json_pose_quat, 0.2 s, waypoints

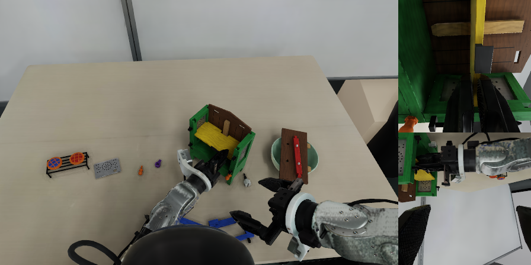R 220 -103 237, 55 57 -62, -70 71 3, 81. L 398 -83 119, 76 -65 0, -2 -2 100, 5. Camera 19 2 671, 63 -3 -78, -2 -100 2
{"right": {"position": [0.220, -0.103, 0.237], "rotation": [0.400, -0.337, 0.834, 0.179], "gripper": 0.081}, "left": {"position": [0.398, -0.083, 0.119], "rotation": [0.638, 0.645, 0.288, 0.306], "gripper": 0.005}}

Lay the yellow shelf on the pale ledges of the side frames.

{"right": {"position": [0.221, -0.103, 0.237], "rotation": [0.400, -0.337, 0.833, 0.179]}, "left": {"position": [0.396, -0.084, 0.114], "rotation": [0.641, 0.644, 0.297, 0.293], "gripper": 0.000}}
